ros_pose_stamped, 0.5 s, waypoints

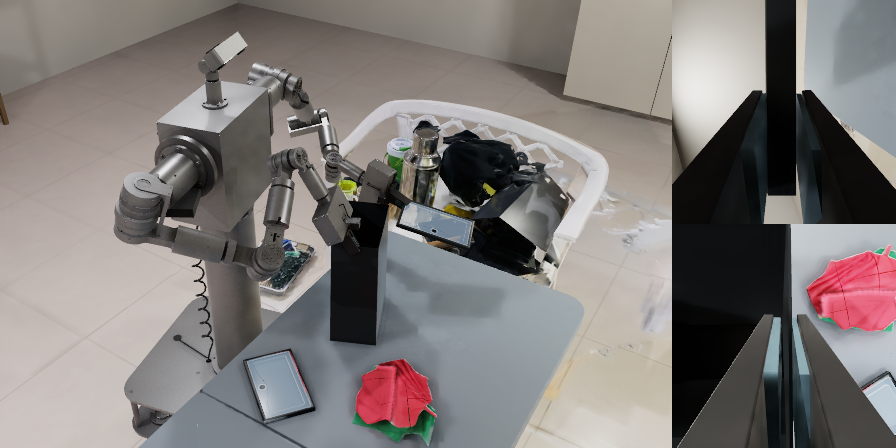R 409 -76 327, 49 5 -87, 17 -99 4, 4. L 439 329 224, 93 -28 -22, -22 5 -97, 11. Camera 878 -1468 1406, -29 77 -56, 94 35 0
right_pose: {position: {x: 0.4090, y: -0.0760, z: 0.3266}, orientation: {x: -0.964, y: -0.085, z: -0.253, w: 0.004}}
right_gripper: {position: 0.0036}
left_pose: {position: {x: 0.4389, y: 0.3293, z: 0.2243}, orientation: {x: -0.472, y: 0.623, z: -0.504, w: 0.366}}
left_gripper: {position: 0.0108}

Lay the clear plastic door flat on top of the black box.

right_pose: {position: {x: 0.4091, y: -0.0761, z: 0.3268}, orientation: {x: -0.964, y: -0.086, z: -0.253, w: 0.004}}
right_gripper: {position: 0.0000}
left_pose: {position: {x: 0.4731, y: 0.3135, z: 0.3848}, orientation: {x: -0.285, y: 0.725, z: -0.586, w: 0.223}}
left_gripper: {position: 0.0000}
